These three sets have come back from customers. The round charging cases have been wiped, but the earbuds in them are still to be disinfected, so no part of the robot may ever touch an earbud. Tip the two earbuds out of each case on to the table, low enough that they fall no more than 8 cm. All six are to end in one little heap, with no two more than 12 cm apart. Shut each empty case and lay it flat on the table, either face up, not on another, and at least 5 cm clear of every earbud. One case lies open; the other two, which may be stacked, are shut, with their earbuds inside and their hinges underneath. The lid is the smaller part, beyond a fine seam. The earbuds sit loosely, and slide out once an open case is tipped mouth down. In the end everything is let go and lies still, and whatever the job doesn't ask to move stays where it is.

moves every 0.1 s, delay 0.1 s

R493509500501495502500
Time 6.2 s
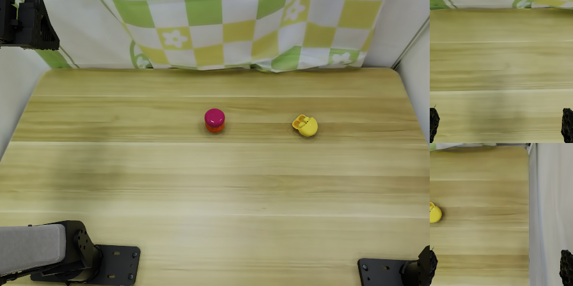C561 R603571326500588547600502497094 L428570334502589546600500494094

R487519500502490503500
R471537501507480506500
R458544502514471509500
R449547505522466511494
R445544512527462512494
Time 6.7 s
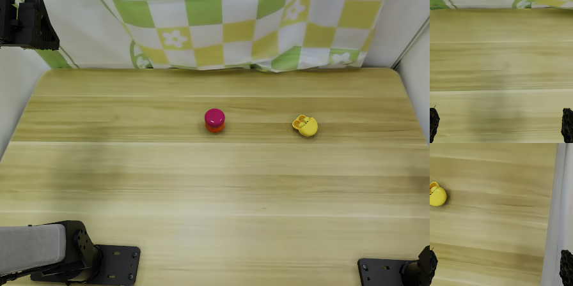C561 R596589322487589543599509512093 L428570334502589546600500494094

R444542518532462512493
R443540520536462512500
R443539520539464511500
R443535521542466511500
R450527527539473509500
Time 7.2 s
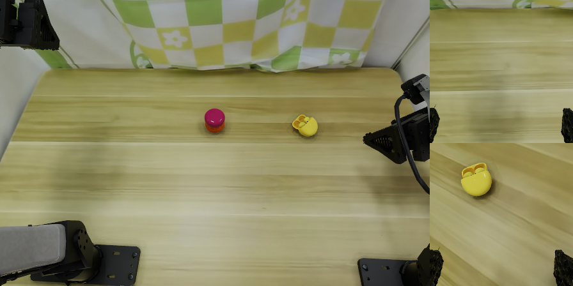C561 R577620320455574549584517552086 L428570334502589546600500494094

R457520532535479508500
R469506534529487506500
R478496532523492505500
R486482526519496504500
R491478520515497504500
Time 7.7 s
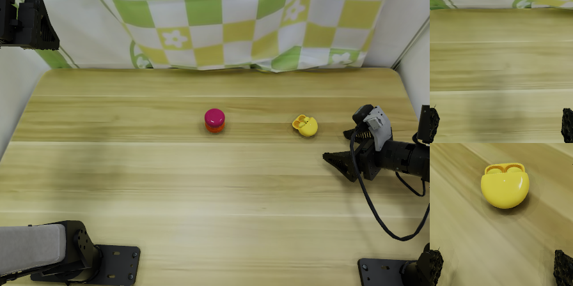C561 R565636325441560554571506570086 L428570334502589546600500494094

R493484511509498504500
R494489505505498504500
R494493502503498504500
R493495500502497503500
R493496499501497503500
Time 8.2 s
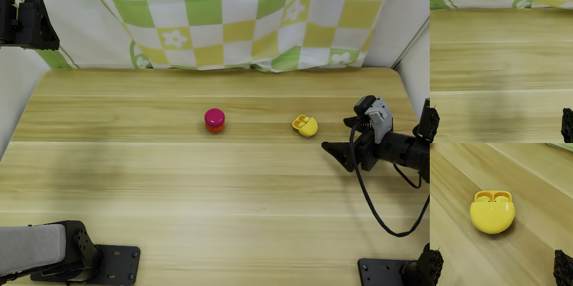C561 R564632330441554560571500571086 L428570334502589546600500494094

R494496499501497503500
R494496499501497503500
R493496498501497503500
R493496499501497503500
R493496499501497503500
R493496498501497503500
R493496498501497503500
R494496498501497503500
R487500503501497503500
R480504508501498503500
R473509514500498503500
R472509522502501502500
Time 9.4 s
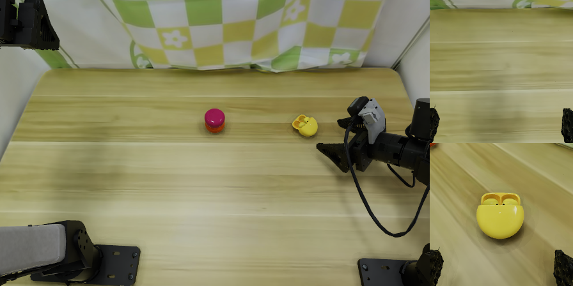C561 R560635330438554557569502573086 L428570334502589546600500494094

R477506528504502502500
R480499533507503502500
R486492533508504503500
R489493525506503502500
R493493517504503502500
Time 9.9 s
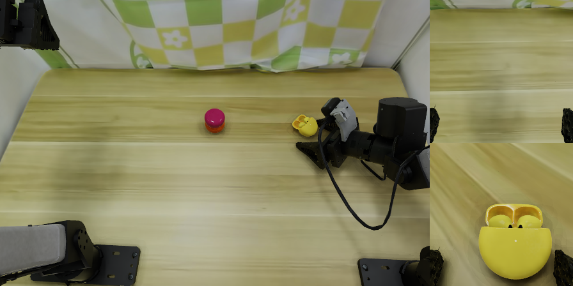C561 R552641335438555556568502573086 L428570334502589546600500494094

R495493513503502502500
R496493511503502502500
R497493510503501502500
R497493510503501501500
R496493509503501501500
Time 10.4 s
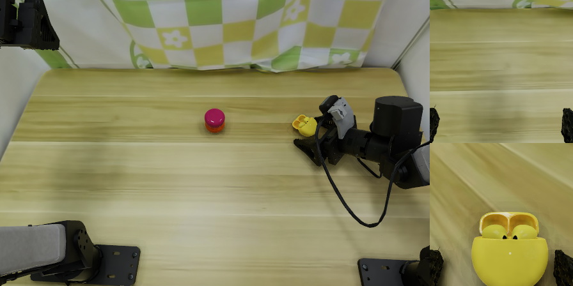C561 R552641337438554557569502572086 L428570334502589546600500494094

R496493509503501501500
R496493509503501501500
R497493509503501502500
R497493508503501502500
R497493508503500502500
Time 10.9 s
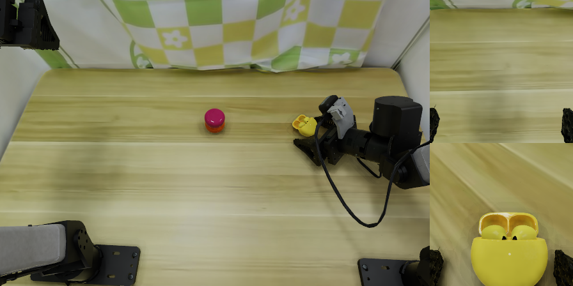C561 R552641337439554558569502572085 L428570334502589546600500494094

R497493508
R497493508
R497493508
R497493508
R497490511
R498488514
R499489513502500501460
R499493507500500501460
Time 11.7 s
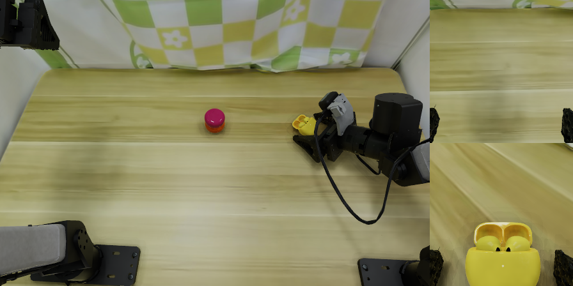C561 R551639339438552559569500572076 L428570334502589546600500494094

R499497502499500501460
R499498501499500501460
R499497501499500501460
R499497501499500501460
R499491501
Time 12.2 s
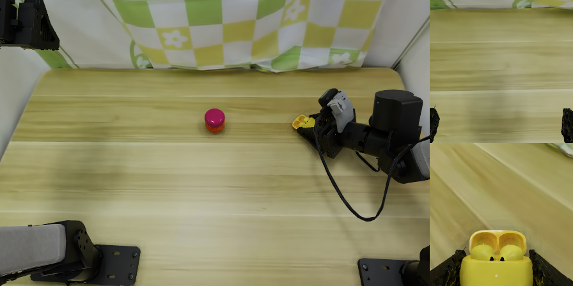C561 R551638340438551559569500572049 L428570334502589546600500494094

R499484501
R499469501
R499454503
R496446501500502500490
R494448495497504499490
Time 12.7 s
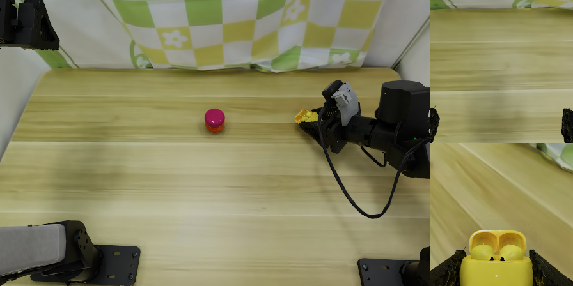C561 R551630341438551560569499572049 L428570334502589546600500494094

R483468477491516497490
R472485462487526495490
R467498454484536494490
R478506457483546493490
R487506464484554492490
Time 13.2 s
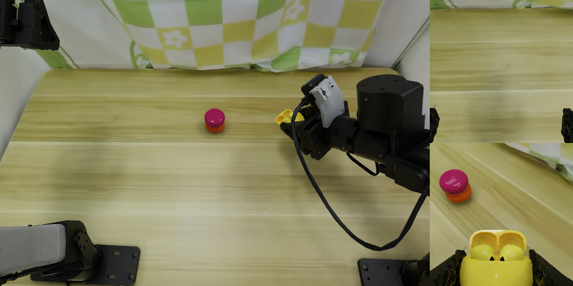C561 R534618326448558562577501564049 L428570334502589546600500494094

R489499468488558493490
R491499468489559494490
R494501464490559494490
R496501461490558494490
R496501456490557494490
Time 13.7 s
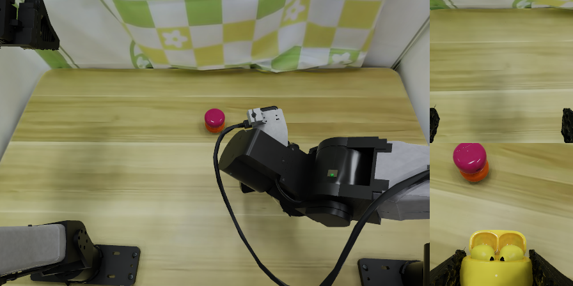C561 R515620309487576564599504515049 L428570334502589546600500494094

R509514466482544495490
R523527477474531496490
R535529487473519496490
R527527492475511497490
R520520489482504496490
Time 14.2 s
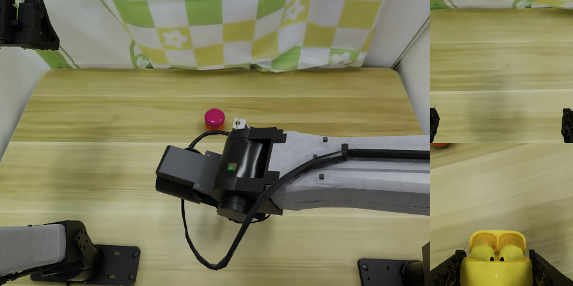C561 R509625301506590544596507472049 L428570334502589546600500494094

R516515487488501494490
R513509489493500494490
R513507492496499493490
R514506494497499493490
R514506495497499493490
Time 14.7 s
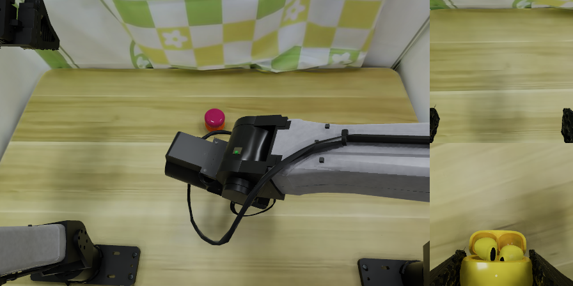C561 R511628300506594534595506469049 L428570334502589546600500494094

R514506495497499493490
R514506495498499493490
R514506495498499493490
R514506496498499493490
R514505496498499493490
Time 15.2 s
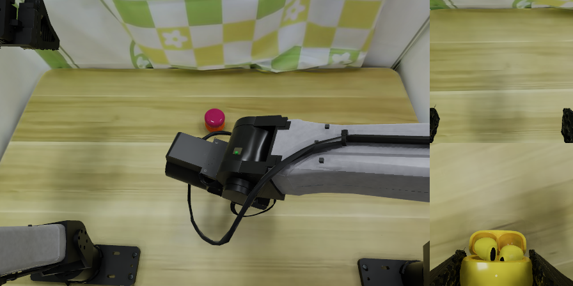C561 R511629299506594534595505469049 L428570334502589546600500494094

R513505496498499493490
R513505496498499493490
R513505496498499493490
R514505496498499493490
R514505496498499493490
R513505496498500493490
R513504496498499493490
R513504496498499493490
R513504496498500493490
R513504496498500493490
R513504496498499493490
R513504496498499493490
R513504496498500493490
R513504496498500493490
R513504496498499493490
R517506488488497493490
R521509480478495492490
R521508480469495496490
R521505484463496500490
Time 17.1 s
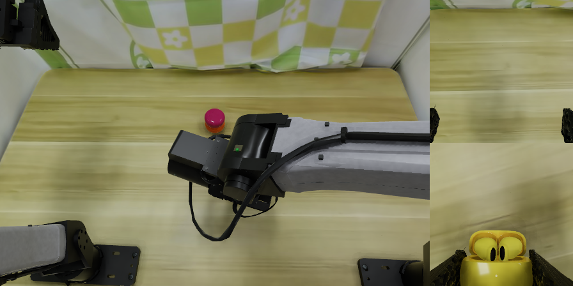C561 R512630297506597524596502471049 L428570334502589546600500494094

R516501487460497504490
R510497486458497507490
R505493483456496509490
R505490481455496510490
R505487481455497510490
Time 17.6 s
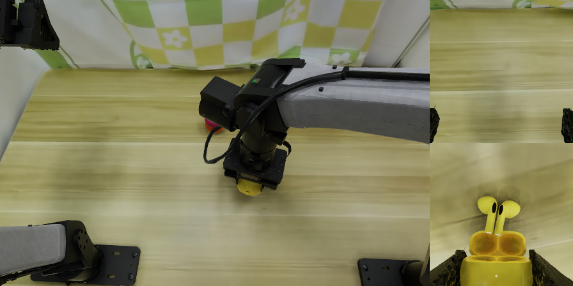C561 R516632299496598481595498470049 L428570334502589546600500494094

R506484480454498511490
R504484484456499510490
R503484487458500510490
R502485488465501508490
R503484487471501505490
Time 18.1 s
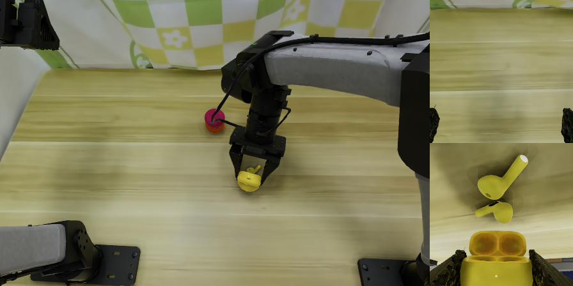C561 R515633302484580442596498470049 L428570334502589546600500494094

R503482483479501502490
R503481483484501501490
R504482484487501499490
R504484486489501498490
R504485487490501498490
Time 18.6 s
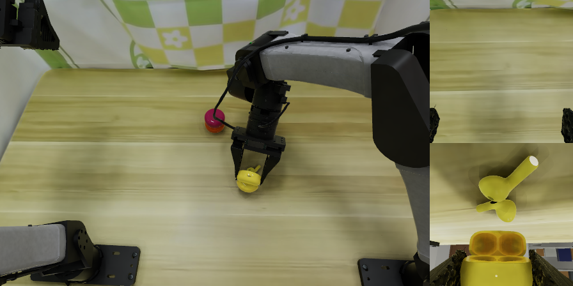C561 R515632302480571432596500471049 L428570334502589546600500494094

R504486488490502497490
R504486488490502497490
R504486488490502497490
R504486488490502497490
R504486488490502497490
R504486488490502497490
R505488489491502497490
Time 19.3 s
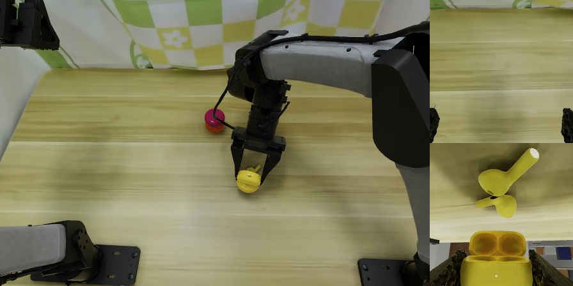C561 R515631301479570431596500471049 L428570334502589546600500494094

R506491489492501497490
R507493490492501496490
R507494491493500495490
R508494491493500495490
R508494491494500495490
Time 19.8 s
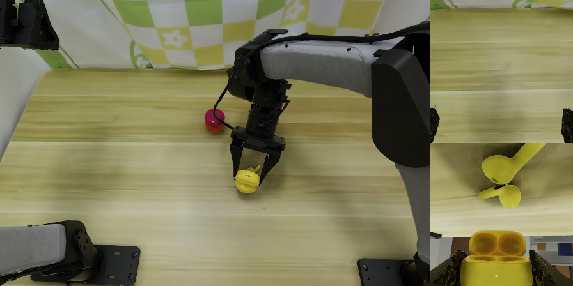C561 R514630301478568430596501471049 L428570334502589546600500494094

R508493491494500495490
R508493491494500495490
R508493491494500495490
R508493491494500495490
R509493491494500495490
R506487494502501496490
R504480498511501498490
R516477504528502496490
R529475511544503494490
R543485522556503493490
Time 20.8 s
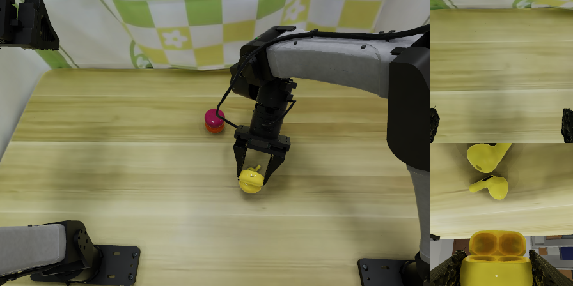C561 R518627299479574436595500469049 L428570334502589546600500494094

R550500534562504493490
R558520547559506493490
R560529557555507494490
R540530551545506497490
R522526541536504499490
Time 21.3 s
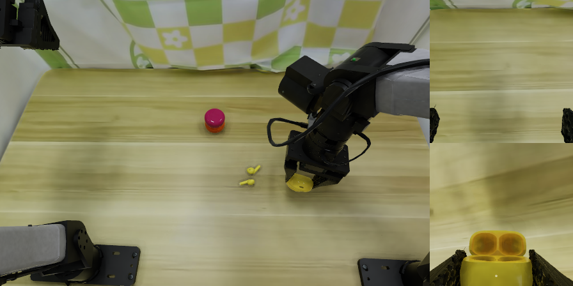C561 R542630300488598483595506469049 L428570334502589546600500494094

R516522509519500495490
R521520480505499489490
R514516476503500491490
R512520478504501492490
R506516483506503495490
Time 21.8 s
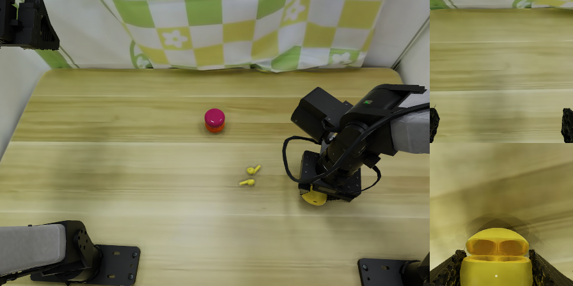C561 R549639295496599489596501472049 L428570334502589546600500494094

R498511487509503498490
R498511487518503495490
R499510490526503492490
R501509494535504490490
R504507501540506490490
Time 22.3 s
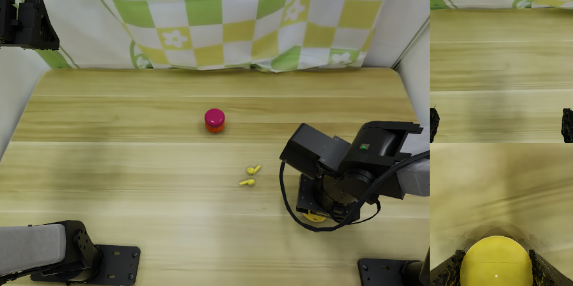C561 R548641289504600507597497475049 L428570334502589546600500494094

R505506505536508493490
R506504508530508496490
R506501510520509499532
R505498510514507501532
R505498510510506502527
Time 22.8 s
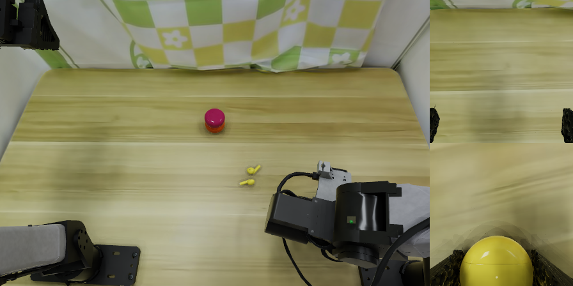C561 R549641287515592537596495474065 L428570334502589546600500494094

R502496511510504502500
R502496511510503502500
R502497511510502502500
R501497511510501502500
R501497511510501502500
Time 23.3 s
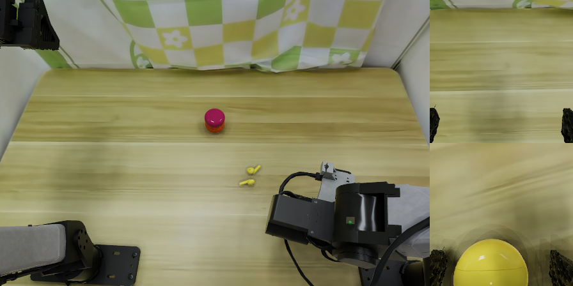C561 R549641286516592537595495471079 L428570334502589546600500494094

R501497511510501502500
R501497511510501502500
R501497511510501502500
R501497511510501502500
R499497510509501502500
R498497508507501503500
R497497506505501503500
R495497505504500503500
